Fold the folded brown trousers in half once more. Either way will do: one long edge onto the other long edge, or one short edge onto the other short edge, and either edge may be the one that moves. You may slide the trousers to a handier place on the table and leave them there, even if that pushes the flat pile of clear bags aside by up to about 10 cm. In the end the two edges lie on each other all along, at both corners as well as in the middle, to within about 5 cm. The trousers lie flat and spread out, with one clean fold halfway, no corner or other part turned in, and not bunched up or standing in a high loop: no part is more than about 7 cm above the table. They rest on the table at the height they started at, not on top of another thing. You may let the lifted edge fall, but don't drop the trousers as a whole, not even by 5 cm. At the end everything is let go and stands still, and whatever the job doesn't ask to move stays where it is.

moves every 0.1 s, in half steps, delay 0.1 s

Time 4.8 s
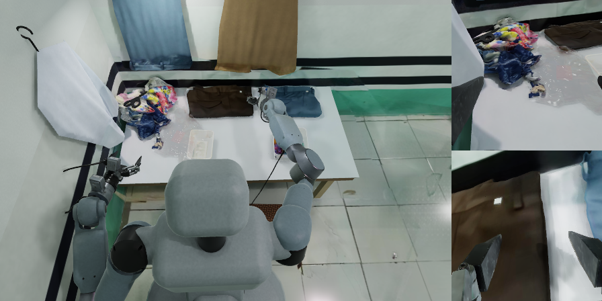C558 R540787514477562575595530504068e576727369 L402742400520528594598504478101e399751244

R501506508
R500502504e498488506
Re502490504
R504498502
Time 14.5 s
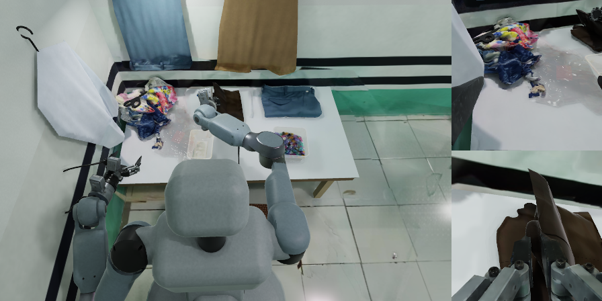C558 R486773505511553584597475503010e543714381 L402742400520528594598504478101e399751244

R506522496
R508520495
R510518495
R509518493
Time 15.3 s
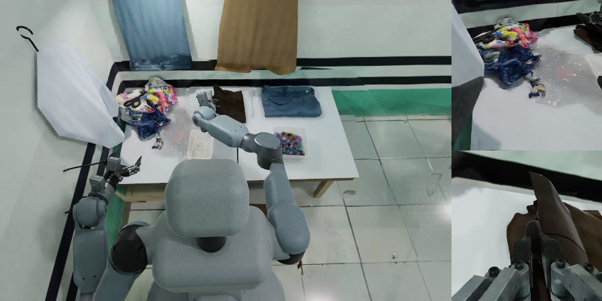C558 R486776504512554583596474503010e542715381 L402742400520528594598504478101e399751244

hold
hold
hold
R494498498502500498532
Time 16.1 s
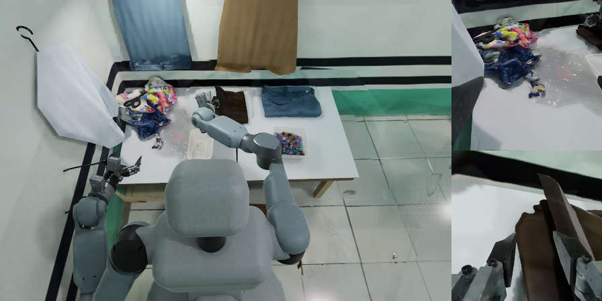C558 R485776503513554583596472503039e542715381 L402742400520528594598504478101e399751244

R501414460500498502513
R515396459503498510518
R521402456503496516511
R533410457504496520513
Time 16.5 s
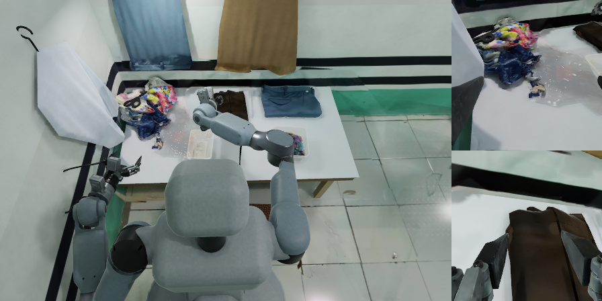C558 R489762496512554583597475502057e554711381 L402742400520528594598504478101e399751244

R541412461504496522508
R545412460504496522512
R547410462504498522508
R545410460504498522512
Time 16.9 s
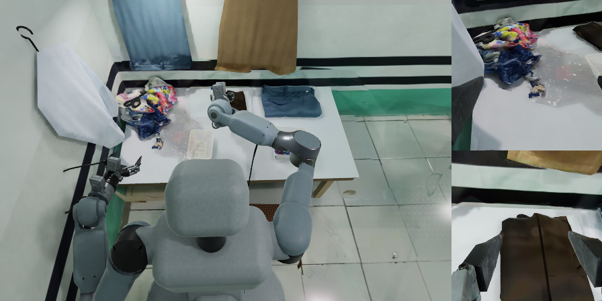C558 R500746488504554584599489502070e574707377 L402742400520528594598504478101e399751244

R545410460504498522508
R526442476503498514506
R503474492502498506500
R490496497
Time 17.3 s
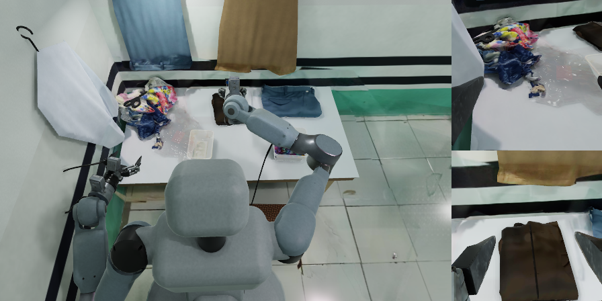C558 R508733483498553585600500502080e587705372 L402742400520528594598504478101e399751244

R494498498
R494498498
R494498500
R496498500
hold
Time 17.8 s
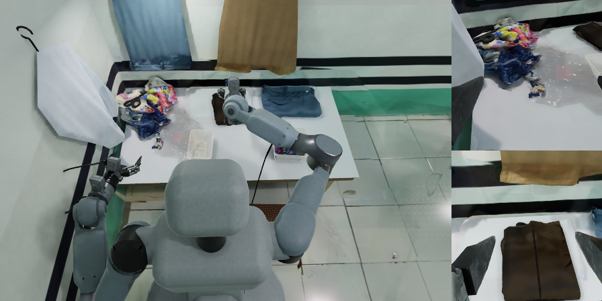C558 R507733482497553585600500503080e587705372 L402742400520528594598504478101e399751244

hold
hold
hold
hold
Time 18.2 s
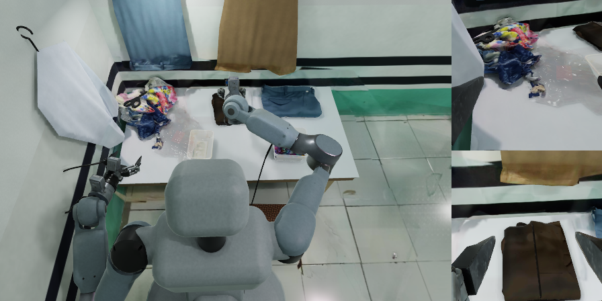C558 R507733482497553585600500503080e587705372 L402742400520528594598504478101e399751244

hold
hold
hold
hold
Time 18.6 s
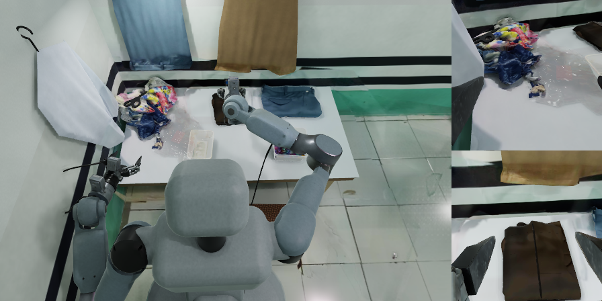C558 R507733482497553585600500503080e587705372 L402742400520528594598504478101e399751244

hold
hold
hold
hold
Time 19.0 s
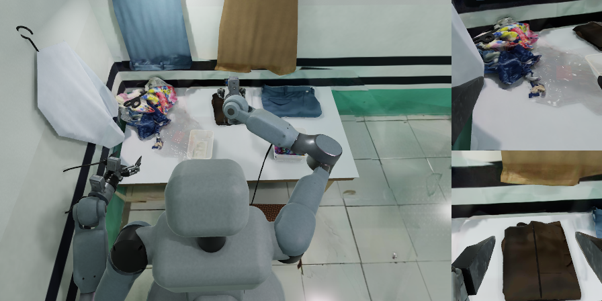C558 R507733482497553585600501503080e587705372 L402742400520528594598504478101e399751244

done
